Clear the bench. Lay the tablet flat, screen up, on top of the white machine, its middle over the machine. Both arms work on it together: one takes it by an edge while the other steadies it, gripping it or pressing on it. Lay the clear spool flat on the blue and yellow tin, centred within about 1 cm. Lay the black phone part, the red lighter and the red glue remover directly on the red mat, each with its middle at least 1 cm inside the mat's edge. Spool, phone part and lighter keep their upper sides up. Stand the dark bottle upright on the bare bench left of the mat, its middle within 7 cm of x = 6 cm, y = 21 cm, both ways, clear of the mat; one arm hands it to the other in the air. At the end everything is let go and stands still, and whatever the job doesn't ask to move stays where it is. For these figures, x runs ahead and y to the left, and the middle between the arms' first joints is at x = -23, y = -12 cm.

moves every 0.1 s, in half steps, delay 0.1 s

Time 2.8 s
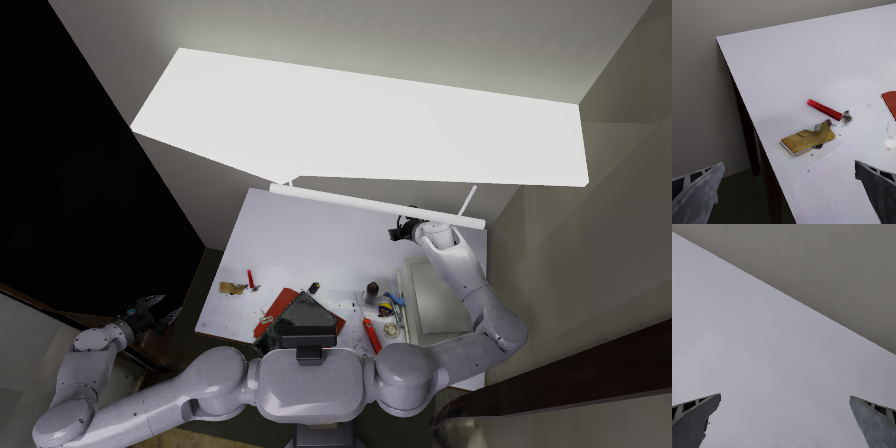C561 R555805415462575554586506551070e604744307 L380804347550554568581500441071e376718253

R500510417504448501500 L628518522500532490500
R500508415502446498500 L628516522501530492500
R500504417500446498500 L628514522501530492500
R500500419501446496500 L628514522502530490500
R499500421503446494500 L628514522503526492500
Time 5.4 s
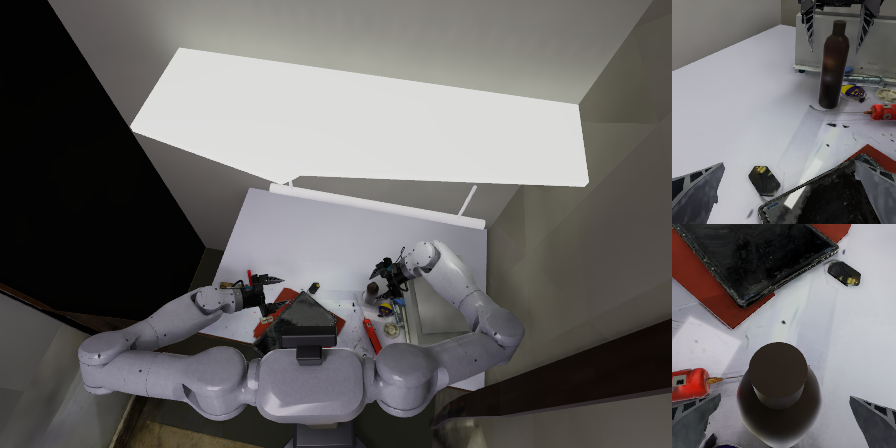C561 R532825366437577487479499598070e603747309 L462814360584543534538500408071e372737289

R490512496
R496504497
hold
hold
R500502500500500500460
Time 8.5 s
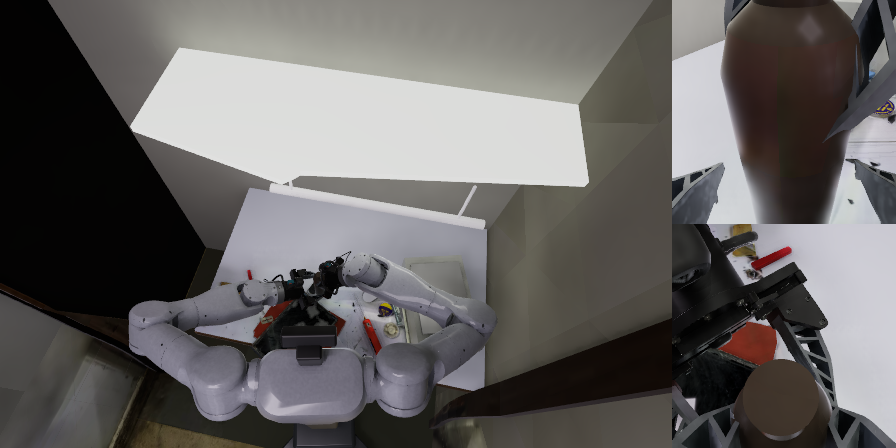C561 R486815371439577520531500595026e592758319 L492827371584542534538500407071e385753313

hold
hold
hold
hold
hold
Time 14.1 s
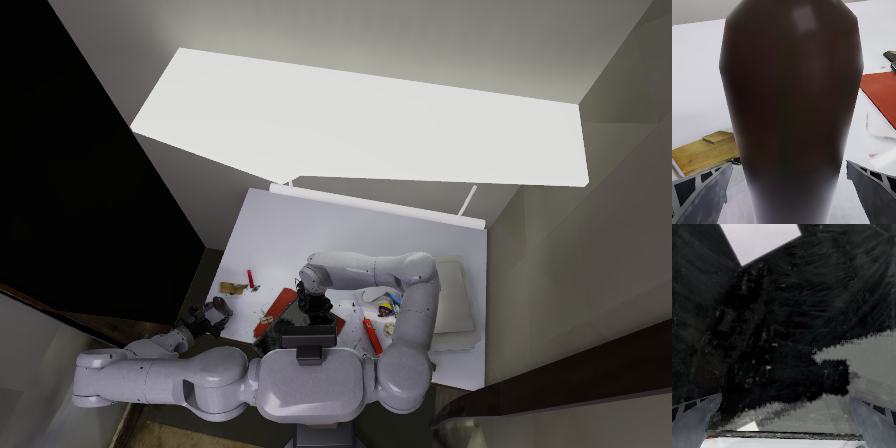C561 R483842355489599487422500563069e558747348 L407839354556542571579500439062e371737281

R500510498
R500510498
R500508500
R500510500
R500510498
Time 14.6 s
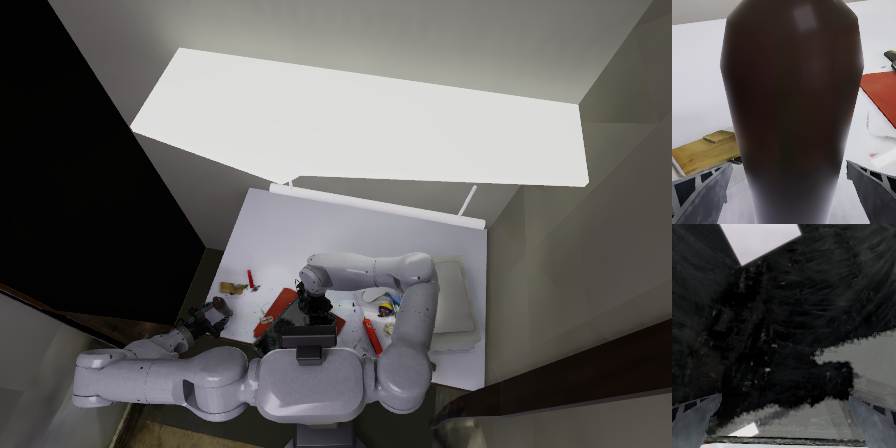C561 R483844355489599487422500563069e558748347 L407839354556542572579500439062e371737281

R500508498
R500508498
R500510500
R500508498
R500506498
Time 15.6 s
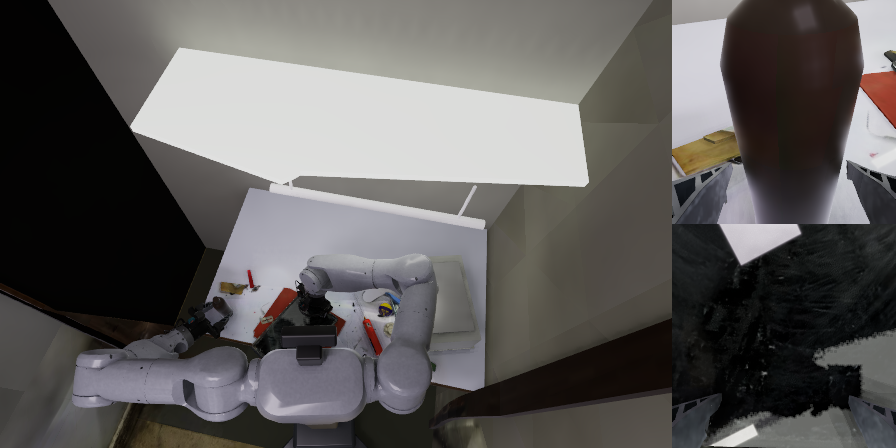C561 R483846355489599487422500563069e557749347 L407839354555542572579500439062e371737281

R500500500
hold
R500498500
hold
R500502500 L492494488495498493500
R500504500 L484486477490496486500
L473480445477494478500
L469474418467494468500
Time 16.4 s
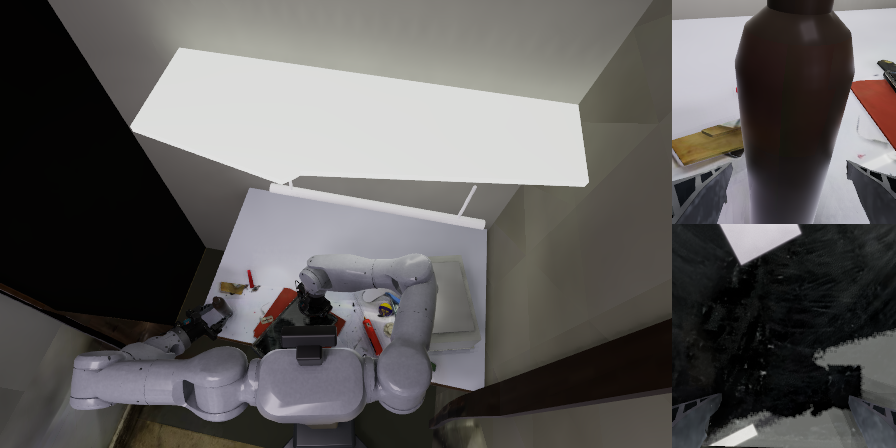C561 R483846355489599487422500563069e557749347 L405836348559543569579485441062e371735279

L514492405460500463500
L561516403458504460500
L589526404455500454500
L594530402452496451500
L591532404452488447500
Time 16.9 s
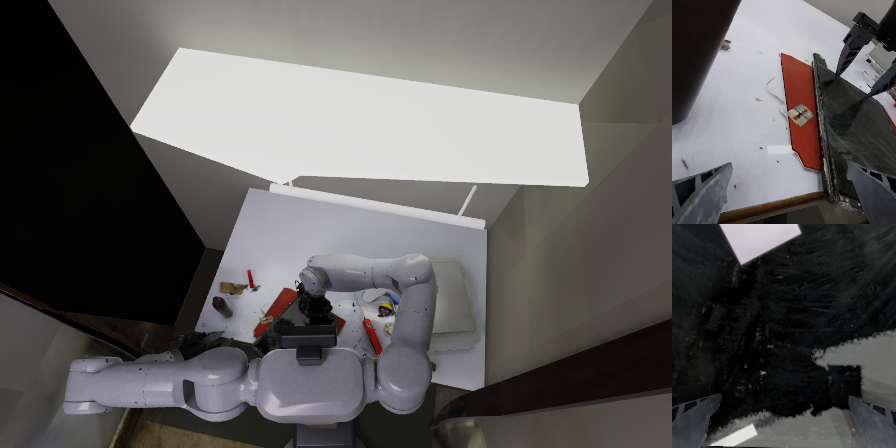C561 R483846355489599487422500563069e557749347 L418838323575540553564436458062e371737278

L589536406448480447500
L587538407450474447500
L583534415454468446500
L580534457469464444500
L577532503485458447500
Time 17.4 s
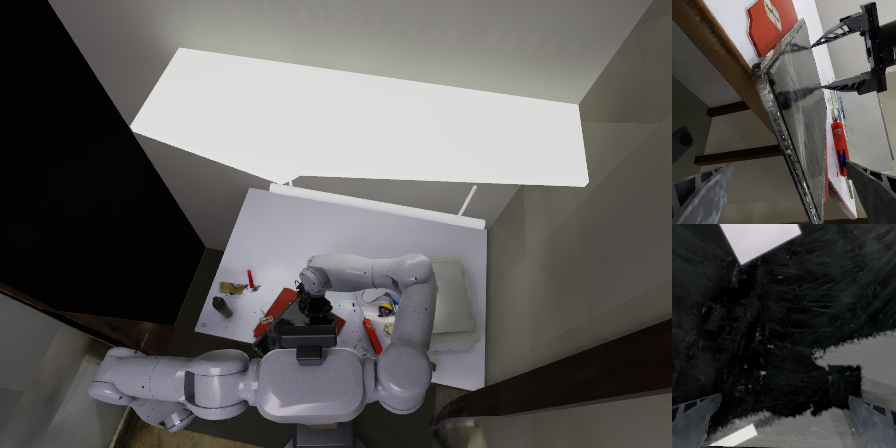C561 R483846355489599487422500563069e557749347 L438846306574522563526404503062e377756283

L568520532501468458500
L556510538512480467500
L536504537513490482500e534548477
L526502525508498491500e518522479
L506502513
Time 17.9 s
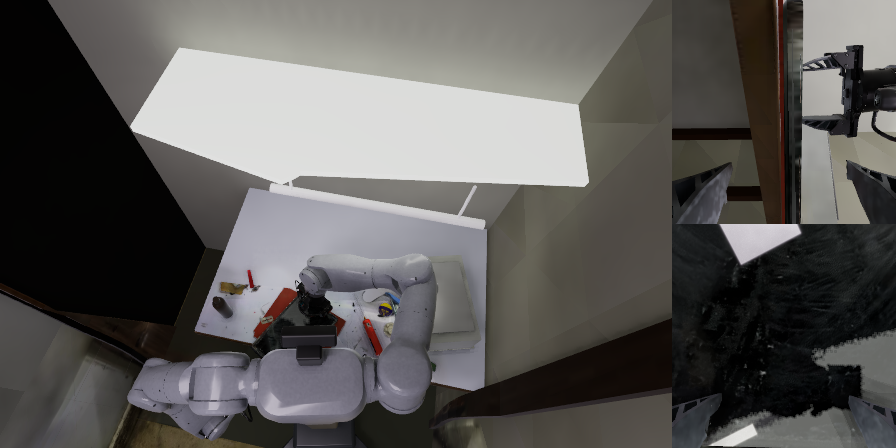C561 R483846355489599487422500563069e557749347 L450848314566501575500400501062e387775281

L503502507
hold
hold
hold
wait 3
L500498500500500500460
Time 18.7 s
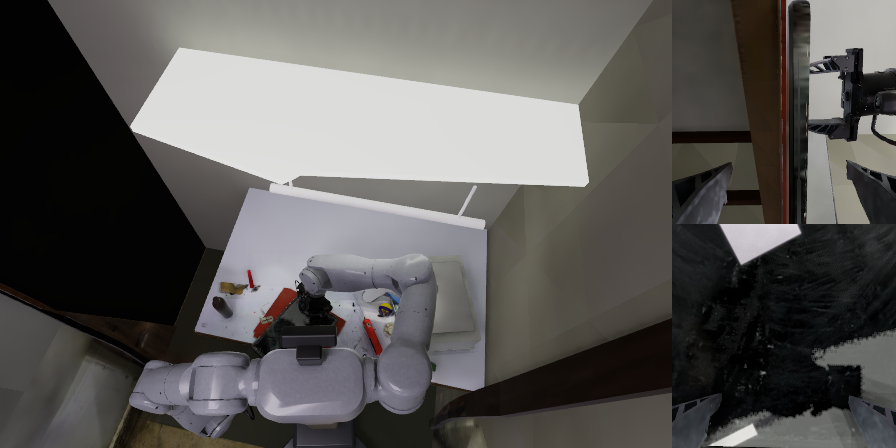C561 R483846355489599487422500563069e557749347 L450848315566500575500400500062e388775280

L500496500500500500460
L500494500500500500460
L498496500500500500472e495494483
L498498500500500500486e497496483
L498500502500498500493
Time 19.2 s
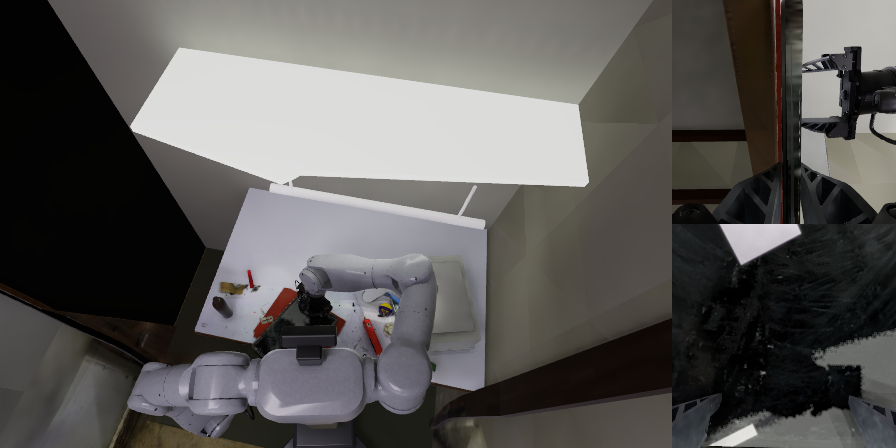C561 R483846355489599487422500563069e557749347 L451848314566500575500400500008e387775279

L498500500500498500493
L498500500500500500493
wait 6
L498498500
R500502498 L500496500
R504478499498498500500 L500494500
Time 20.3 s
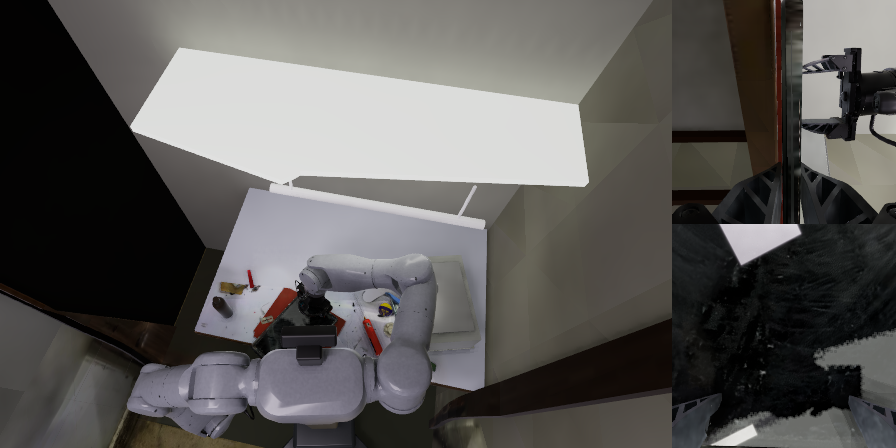C561 R482846355489599487422500563069e558748347 L450848315566500575500400501008e386774278

R506456499498496502500 L502492500
R509416506497486506500 L504482503e489486482
R517392507497480508500 L505474507e485480481
R520380516504470511500 L511438518
R522380514510458514500 L524408528502502498493
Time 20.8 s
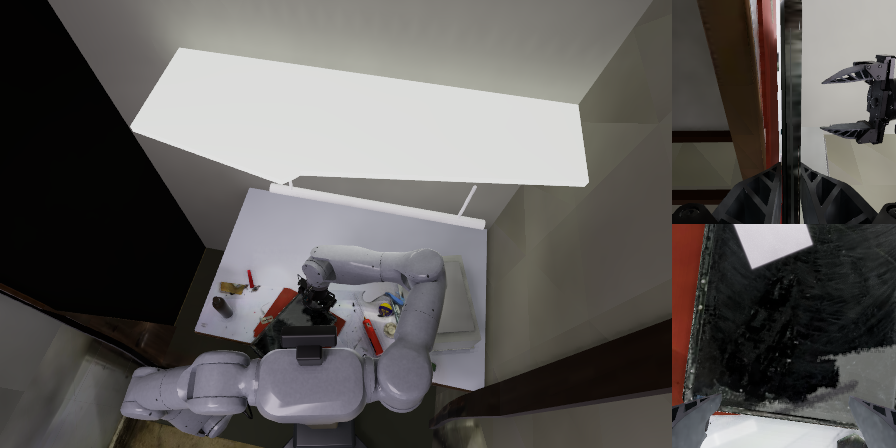C561 R486827354488597481413498549069e565739347 L450843315566503575502400502008e383768277

R529380507514454515500 L548390543503510496493
R536382500514452515500 L566394552503514496493
R556392481509454510500 L581396558505516495493
R571400463504458503500e562428456 L589404560505518497493
R585430443494466497500e561438452 L595408563505518495493
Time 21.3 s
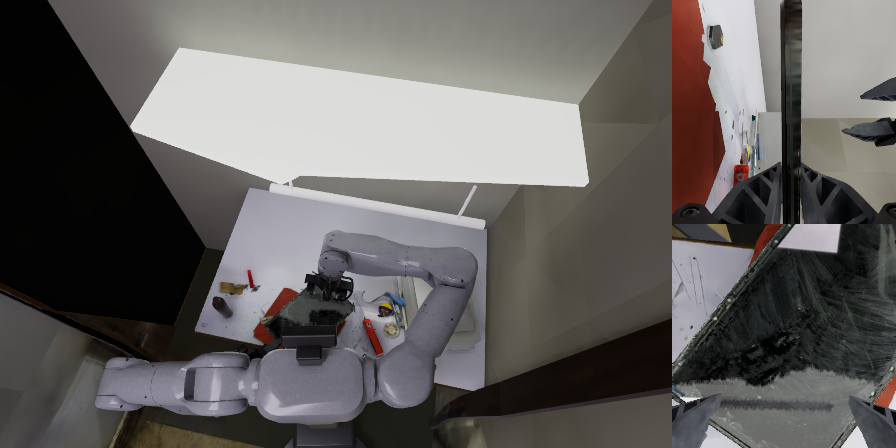C561 R497799348486597480401487506069e579725340 L467821327575504566503400503008e376756281

R597454433489472494500 L599410563505518495493
R599482419481482493500 L607424563505520495493
R598498415475492492500 L613432562505522493493
R594504415471500491500e553484440 L622450559505522495493
R591504418471504491500e547480439 L624462560505520495493
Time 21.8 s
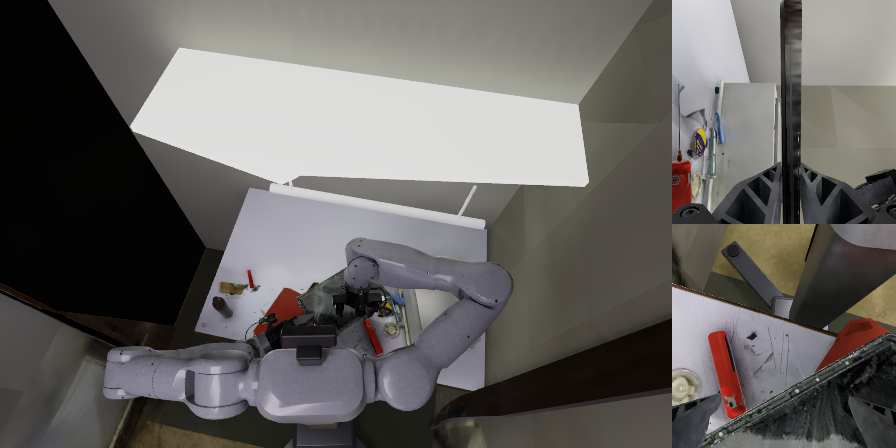C561 R522795327497591459401493492069e593719327 L493808342586504551503400503008e379759290

R578498436477506490500 L626474558505520493493
R562498448481506491500 L626480556505520495493
R541498464487504494500 L629482554505520495493
R524500478492504497500e507482483 L626480556505520495493
R512500490e497470495 L626482556503518496493
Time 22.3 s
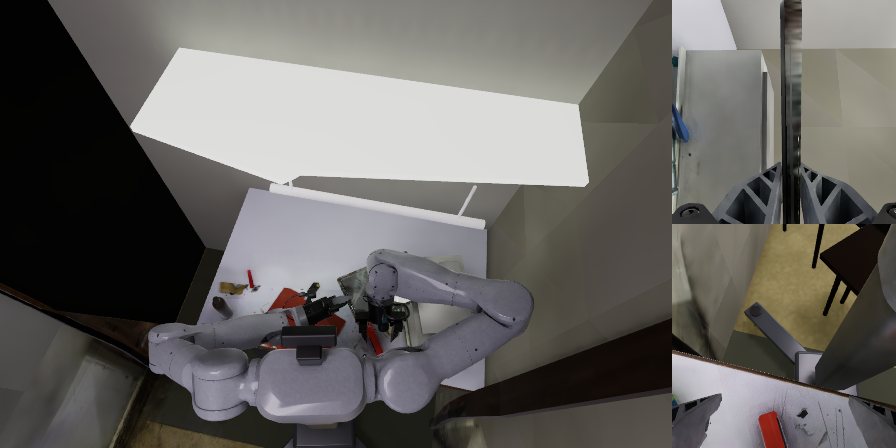C561 R536795314501584445400499497069e600718317 L524807355594502535502400501008e397773308

R506498501 L626482556503518496493
R500496502 L627484552503520494493
L625484552503518494493
Re487468506 L604500542503512496493
Re485460508 L584516529503508496493
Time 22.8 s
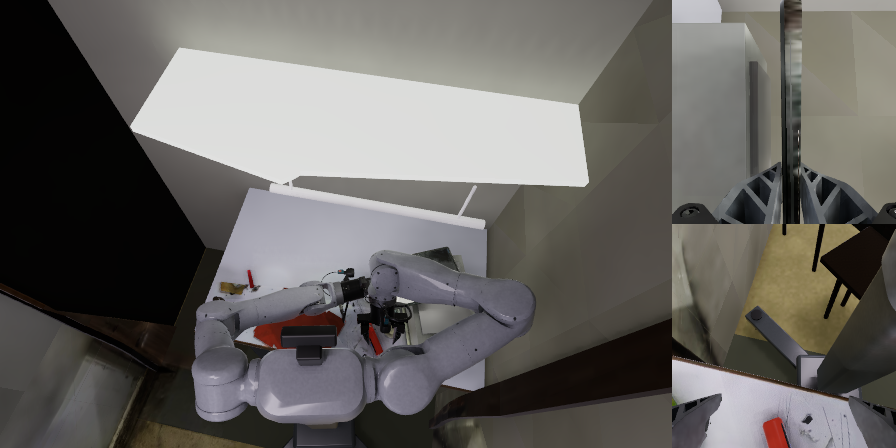C561 R536795314500584445400499498069e599714317 L552809368598501521501400501008e421779323

R505498505 L558528514
L542528505
Re485466508 L524518500
Re481456507 L515508494
R506498503 L509498495
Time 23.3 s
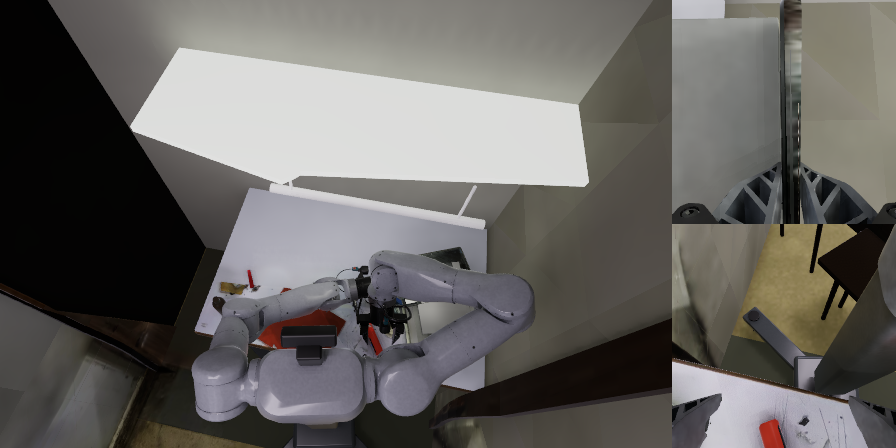C561 R536795314501584446400500497069e597708318 L560816371598501520501400500008e435781326

L507496495
L505494495
L505494495
L505494495
L505496495
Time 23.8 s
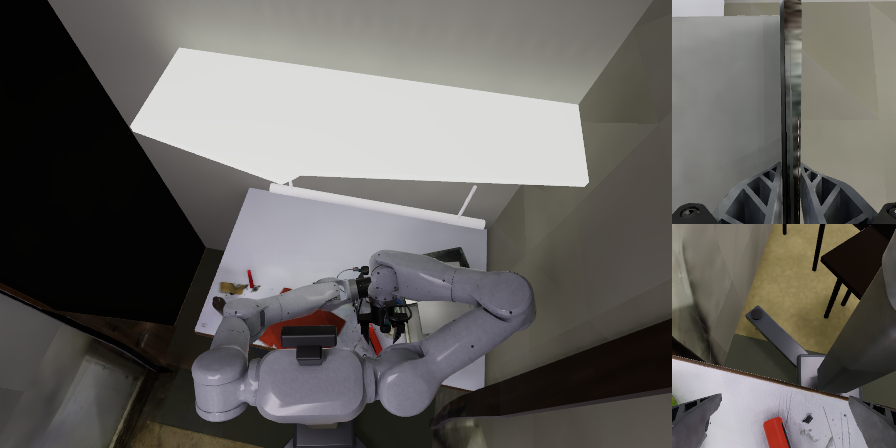C561 R536795314501584446400500497069e596706318 L561816371598501519501400500008e436781326

L505496497
L502496498
L502496500
hold
hold
R500500500500500500486 L500498500500500500527
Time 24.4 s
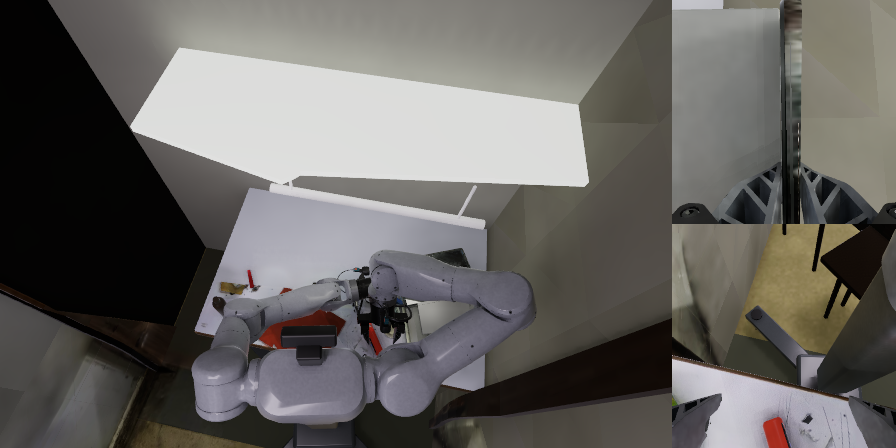C561 R536795314501584446400500497069e596705318 L561816370598501519500400500008e436781326

R500500500500500500486 L500498502500500500527
R500500500500500500492 L500500502500500500519
L498506502
L498506502
L498506500
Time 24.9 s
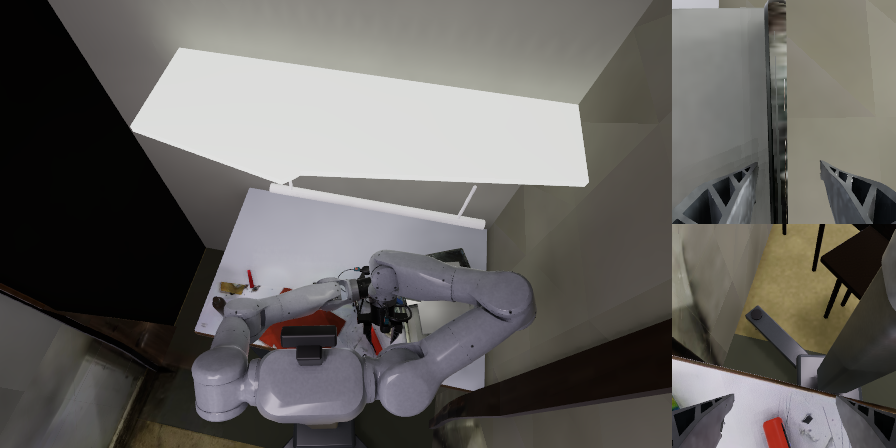C561 R536795314501584446400500497055e596706318 L561815370598500519500400500033e435781326

L498504500
R497508504502498502500 L484502497
R495516505503498505500 L470502495
R488532508509498508500 L437508489500510512500
R482544513512498510500e496508511 L409512485503520521500
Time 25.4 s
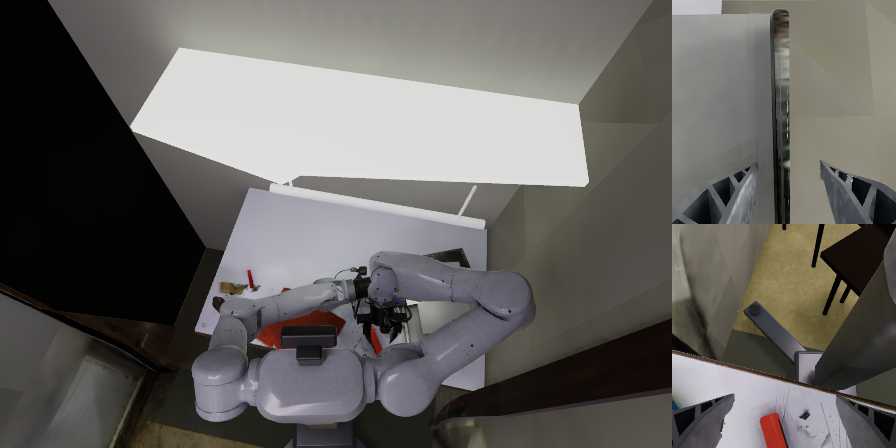C561 R535799316500586450400497495055e596707319 L555816368599503515503400501033e429778327

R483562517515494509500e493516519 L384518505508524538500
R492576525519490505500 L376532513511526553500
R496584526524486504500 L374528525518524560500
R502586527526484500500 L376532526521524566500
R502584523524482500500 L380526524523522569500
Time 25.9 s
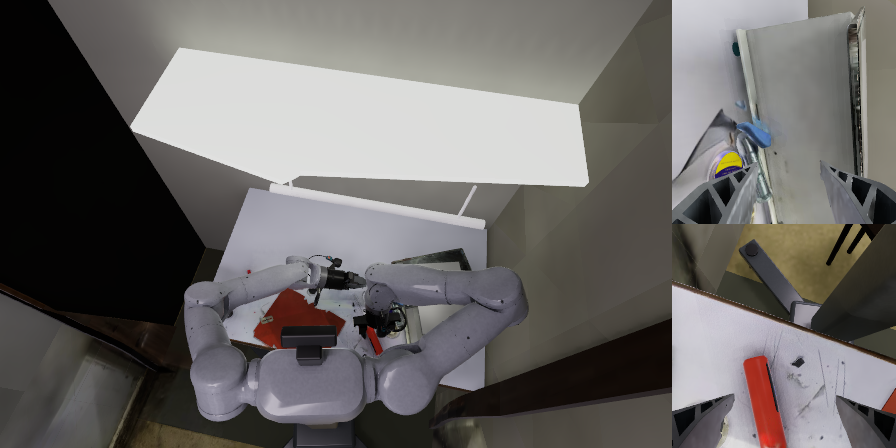C561 R534818325500596471402494483055e595714324 L524826370587550495549414486033e411762332

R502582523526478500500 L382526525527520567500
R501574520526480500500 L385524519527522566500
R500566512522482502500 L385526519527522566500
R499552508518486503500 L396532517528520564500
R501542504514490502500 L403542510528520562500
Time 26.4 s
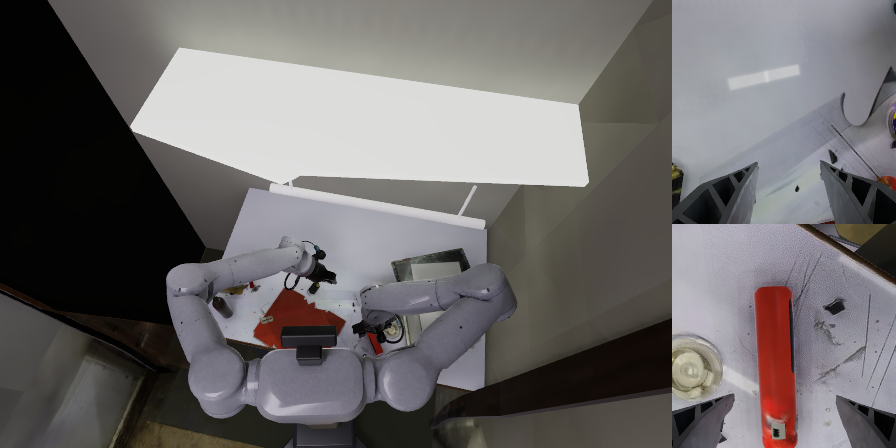C561 R533835332501600495406499465055e592722329 L493835375540592502583465458033e407746337

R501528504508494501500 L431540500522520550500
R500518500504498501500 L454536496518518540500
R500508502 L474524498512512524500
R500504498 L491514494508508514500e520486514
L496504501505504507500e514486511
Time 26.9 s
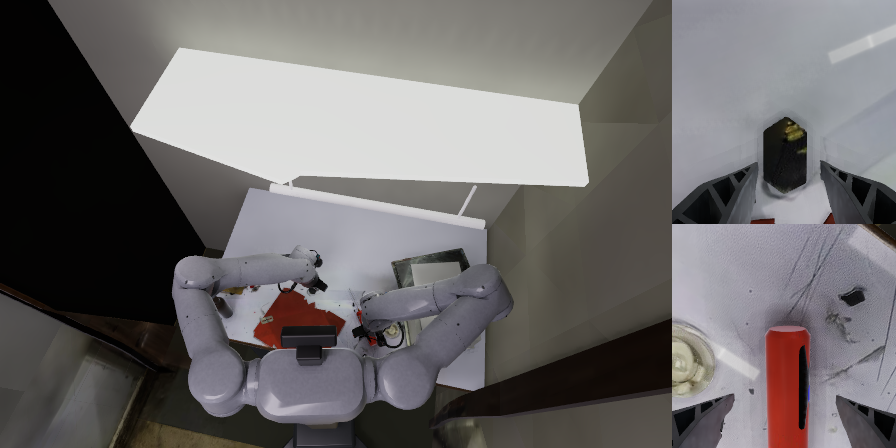C561 R533839333500600500407500462055e592725330 L481843375510599513583499445033e411743340

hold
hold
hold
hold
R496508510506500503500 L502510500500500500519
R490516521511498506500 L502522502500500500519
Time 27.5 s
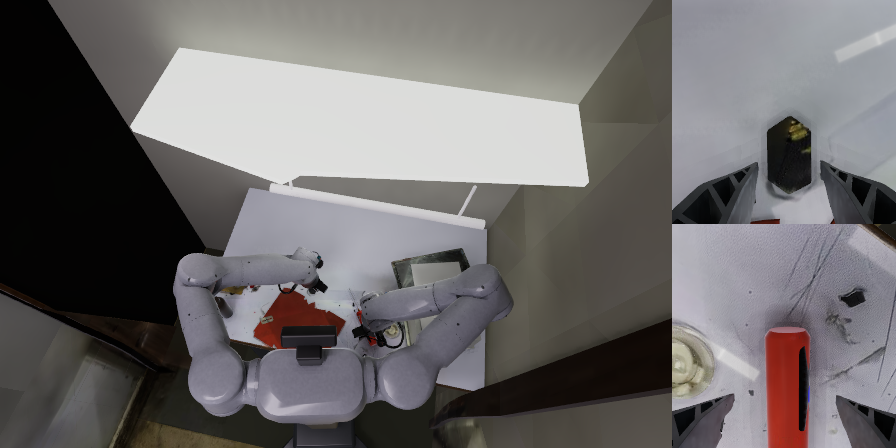C561 R533840334499600502407500462055e591726330 L481843376509599514583500444042e412742341

R487528530515498507500 L504532501498500500509
R483536538519500507500 L502534500
R488532522513500504500 L502524498
R495524505 L500514498
R498512502 L502506498
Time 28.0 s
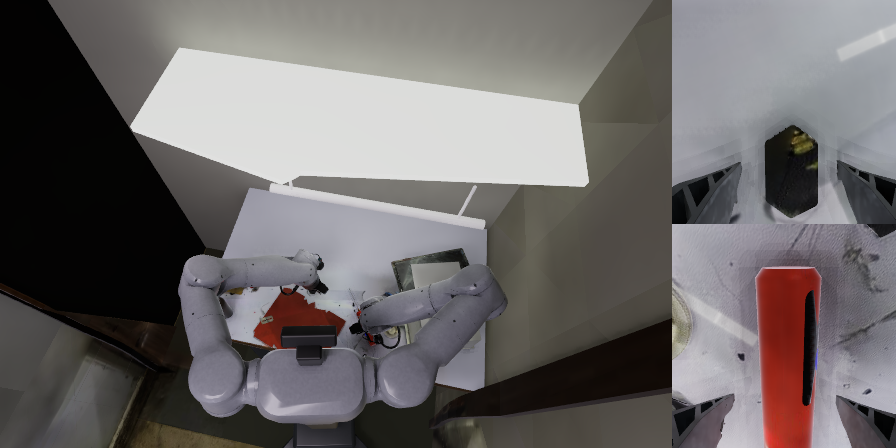C561 R530847341495599514408500462055e590730332 L482849376509599513583500444052e414744342

R498504502
hold
hold
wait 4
R500500502500500502460 L500500500500502500460
R500500500500500502460 L500500500500502500460
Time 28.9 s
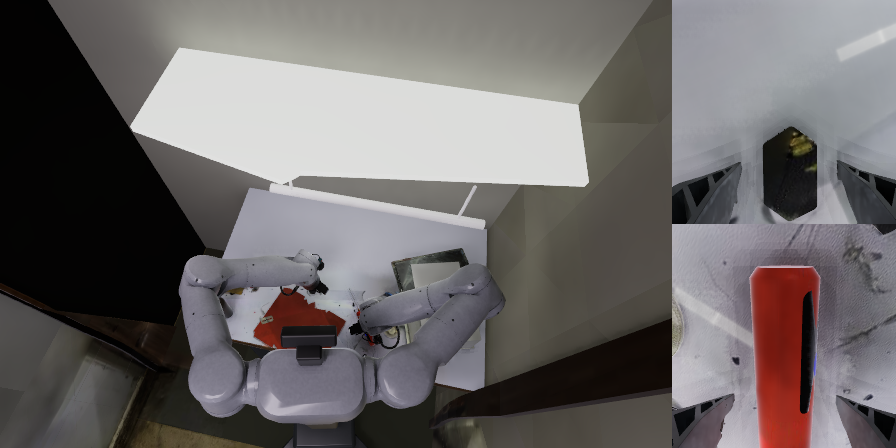C561 R529847341494599514408500462040e589730332 L482850376509599513582500443037e414745342

R502498500500500500460 L500500500500500500463
R502498500500500500474 L500500500500500500473
R500500500500500500474 L500500500500500500473
R500500498500500500474 L500500500500500500473
R500488498 L500490500
R500476500 L498480500
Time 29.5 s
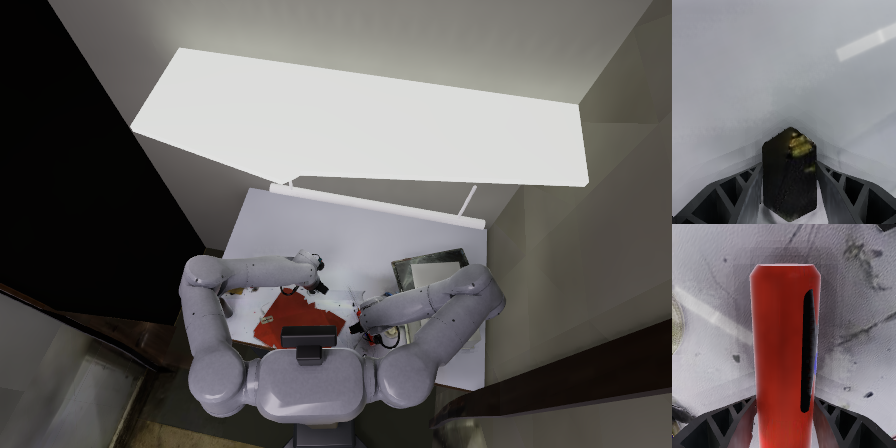C561 R530847341494599514408500462027e589730333 L482849375509599512582500443028e413744341

R473460502 L484466489
R447450499 L469458479
R405464498 L446472458
R381486494 L428488445
R371498486500494502490 L427502443
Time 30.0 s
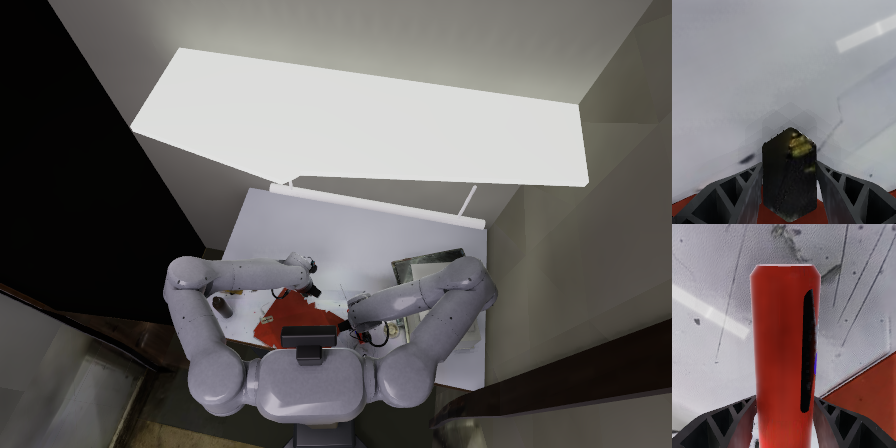C561 R515838341495599515407500464027e580730339 L472843367509599513582500443028e404740337

R369500484 L435504450
R381508486 L461516469
R393514486 L482528485
R435530489 L493526495
R469544493 L496518497
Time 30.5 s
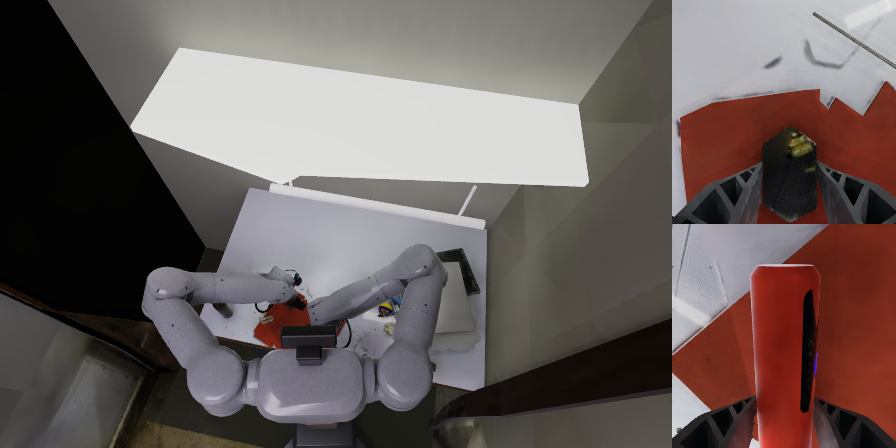C561 R489841338494599514408500462027e558738349 L463848360509599513582500443028e395740331

R493538495 L500508502
R499524496
R498510500
R498504498
hold
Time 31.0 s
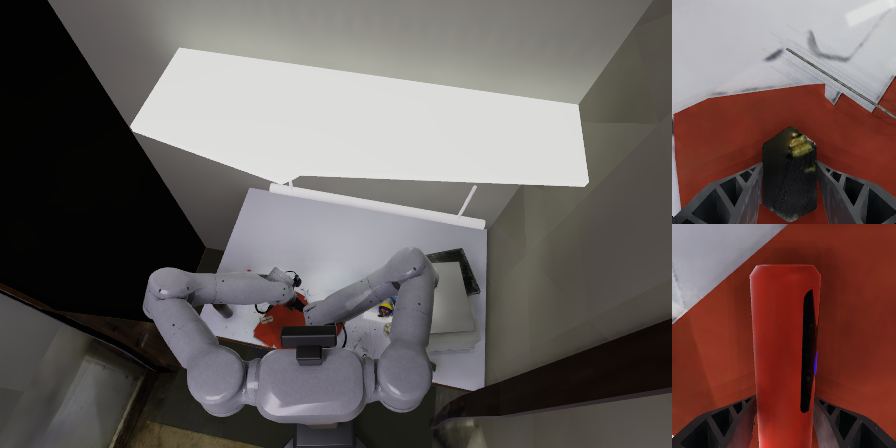C561 R488847338494599514408500461027e554742350 L463849360509599513582500443028e396741331

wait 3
R500500500500500500522 L500500500500500500517
R500500500500500500522 L500500500500500500517
R500500500500500500517 L500500500500500500514
hold
hold
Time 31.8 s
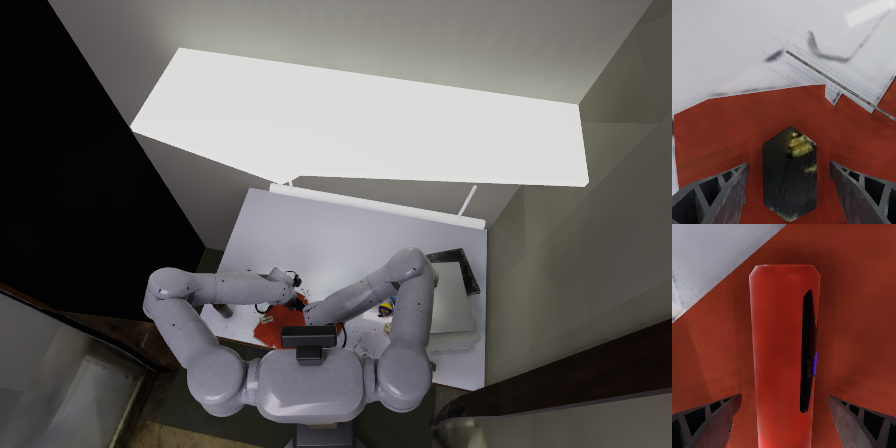C561 R488847338494599514408500461047e555742350 L463849360509599513582500443044e395741331

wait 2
R500484500 L500490500
R500468500 L500480500
R530448505497522504500 L493458507500494500500
R562436506495542505500 L486442512500490500500
R593456512491562503500 L456452533500474502500
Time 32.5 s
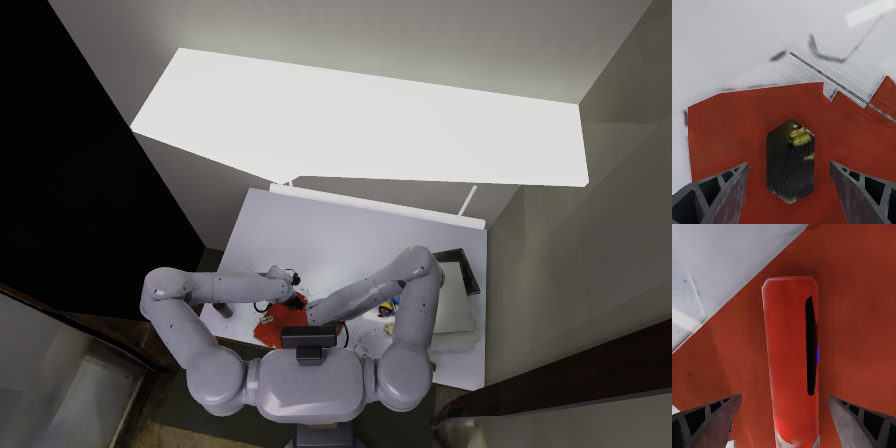C561 R494838337494599512403497475047e563739347 L461842361508599512584500446044e393738329

R609478513489576502500 L427470546499460504500
R618490510492582499500 L409484556501450504500
R614492507494582499500 L407488557500446502500
R615492503494582497500 L405490555500444500500
R617492504497582495500 L405490557504444501500
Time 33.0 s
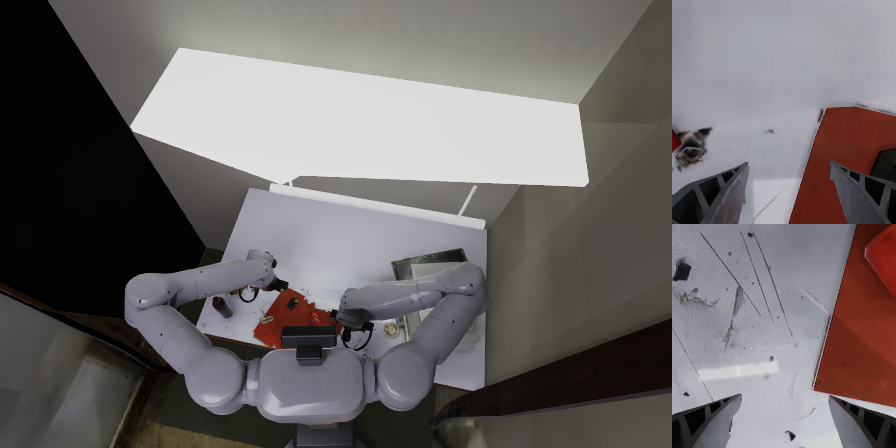C561 R522835338501600507411498546047e588735332 L441837373501599513599501488044e387734323

R613496503499580492500 L415500546504450501500
R611502501502578490500 L424506542504454499500
R592516497504564490500 L442518529502464500500
R574530494506552491500 L456526519502472500500
R544528493505534495500 L478522508500482500500
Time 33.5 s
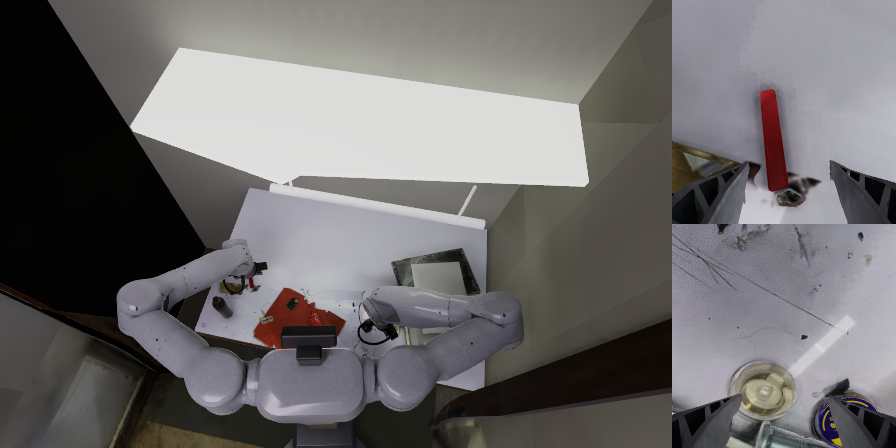C561 R546837339513599506455500589047e602735315 L423840382496599515597500525044e385735320

R524518492503520496500 L487516502500488500500
R509508495500510498500 L498508502
hold
hold
hold
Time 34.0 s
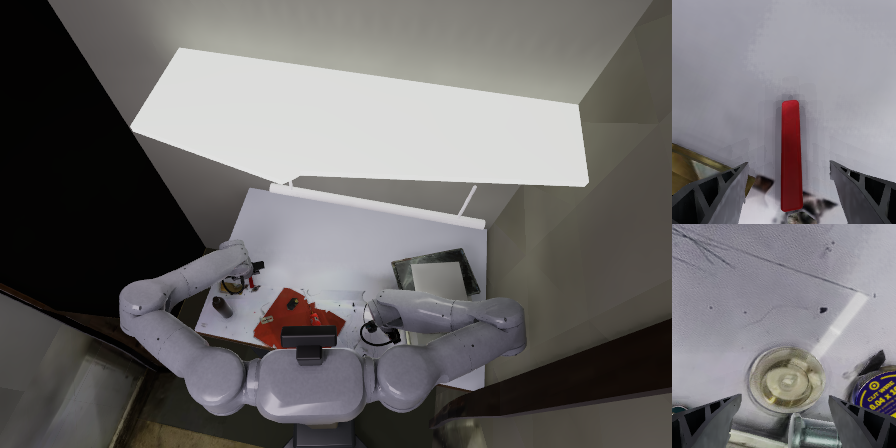C561 R549840338515599505463500593047e603736313 L422842383495599515595500530044e385737320

R502508502502500500521 L502504500498500500493
R504516503502500500521 L500508502500500500493
R508532501500500500510 L499518504500498500495
R512544500 L499526504
R511538496 L500526502
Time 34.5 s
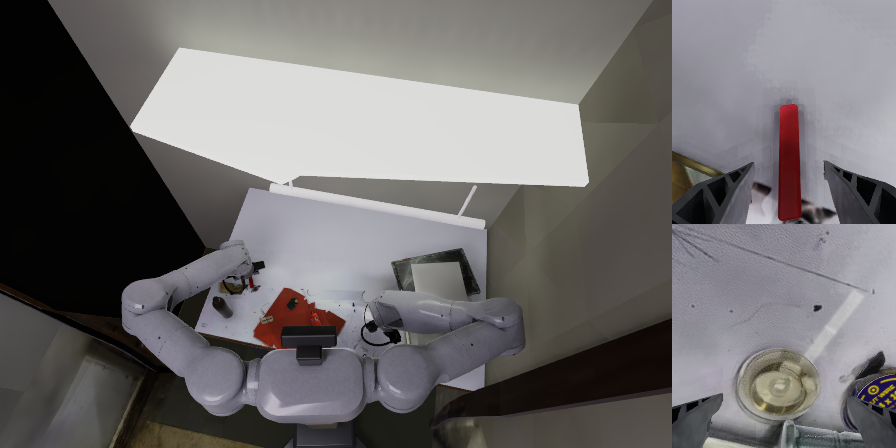C561 R551845339514599507463498593067e603738313 L422845384495599515595500531037e386738321

R507528495 L500524500500498500500
R501518496 L498518500
R501512496 L498512498
R500506498 L498506500
hold
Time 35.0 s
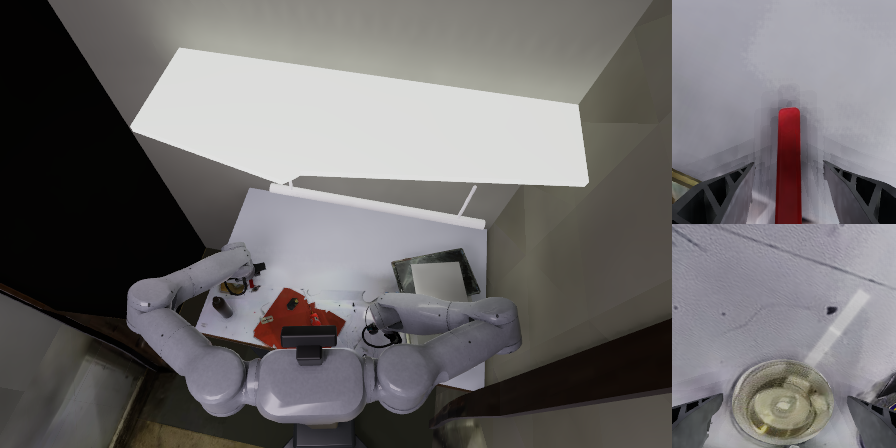C561 R551849339514599507463499593067e602740315 L422849384495599515595500532037e387740323

hold
hold
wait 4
R500502498498500500460 L500500500500500500464
R500502498498500500460 L500500500500500500464
R501500494498500500460 L500500500500500500479
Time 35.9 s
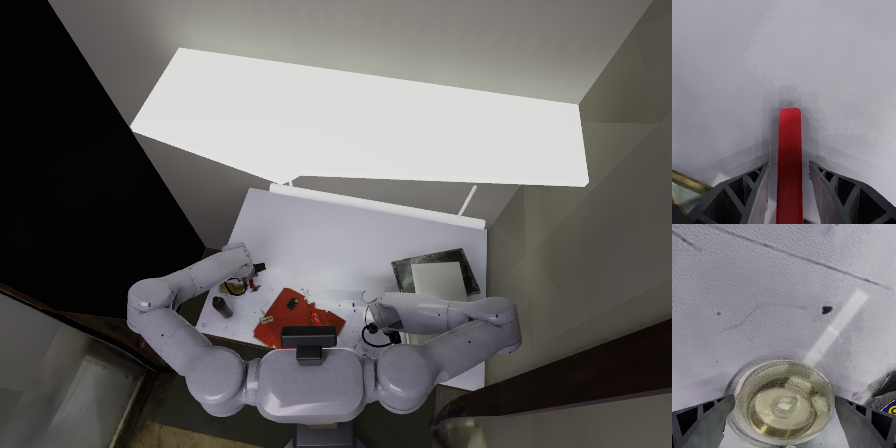C561 R551849339515599506463499593050e602740315 L422849384495599515595500532011e387740323

R500500498500500500460 L500500500500500500490
R500500498498500500460 L500500500500500500490
R500500498498500500460 L500500500500500500490
R492498497 L500488500
R485496493 L502474498
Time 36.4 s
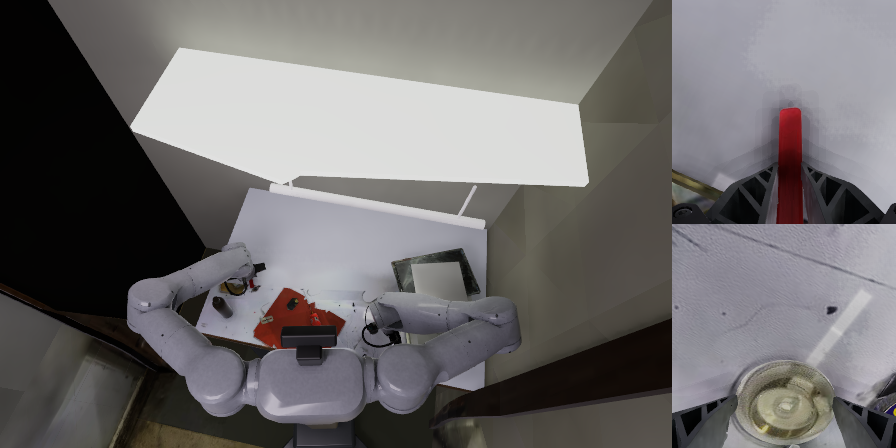C561 R551849339515599506463500593050e601740315 L422849384495599515595500532011e387739322

R476488496 L524464480
R472480499 L543462461
R471472517 L568476436
R470468531 L578490422500502498490
R480478557 L586498409
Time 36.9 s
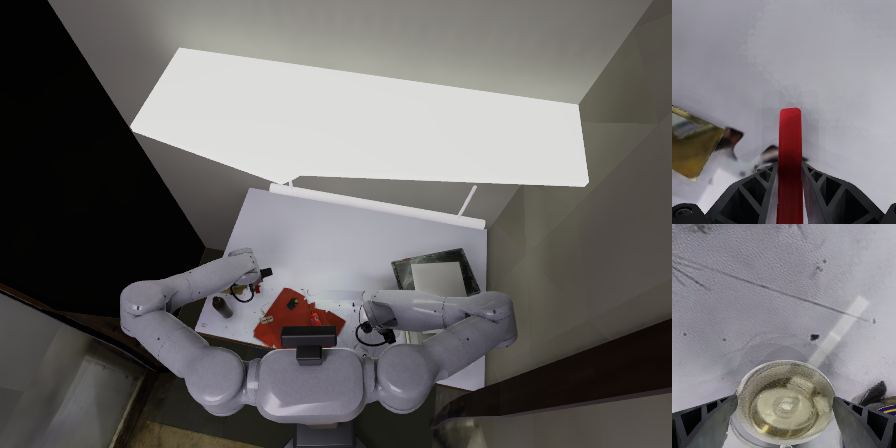C561 R545844340515599505463501593050e599740319 L434842372495599516595500532011e385738321

R489490575 L583502407498504500490
R497496577 L577502418498506500490
R498498569 L572502425
R507510544 L547518449
R514518523 L528534468
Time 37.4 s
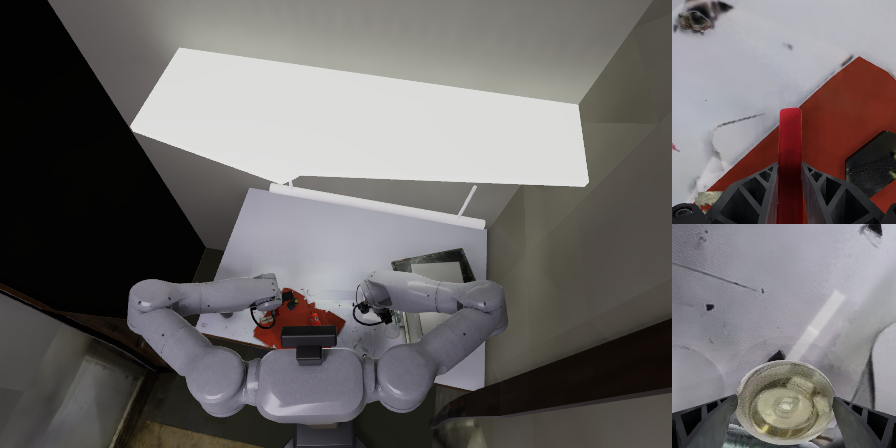C561 R544844356515599506463500593050e595739325 L451844354495599515595500530011e388741323

R513518504 L509530485
R511514498 L501520494
R507508497 L500508500
R502504498
hold
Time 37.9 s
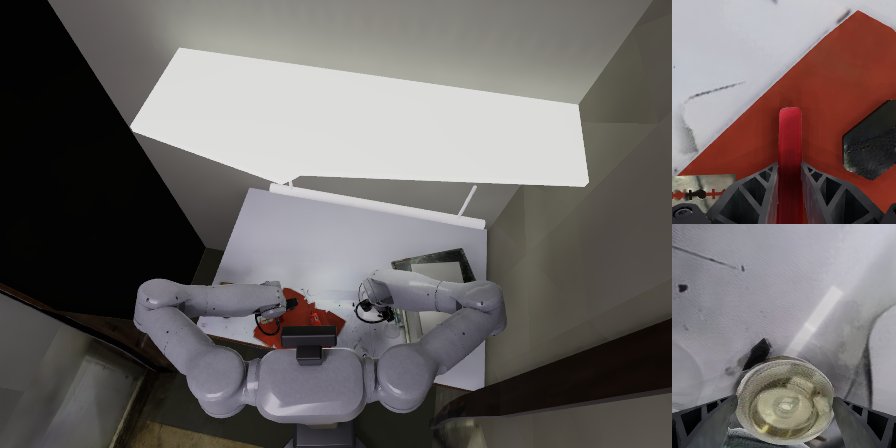C561 R546846357515599506463500593050e595739325 L452848352495599515595500530011e390744324

hold
hold
R500500498500500500516 L500500500500500500520
R500500498500500500516 L500500500500500500520
R500500498500500500513 L500500500500500500514
hold
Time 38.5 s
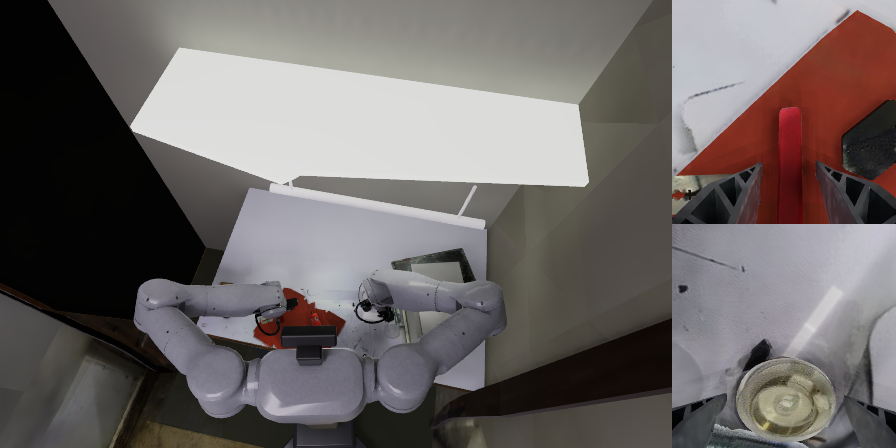C561 R546846357515599506463500593064e595739325 L452848352495599515595500530029e390744324

hold
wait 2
R500490500 L500488500
R500480500 L500476500
R499456508 L492450511500502498500
R498436514498502500500 L483428517499502496500
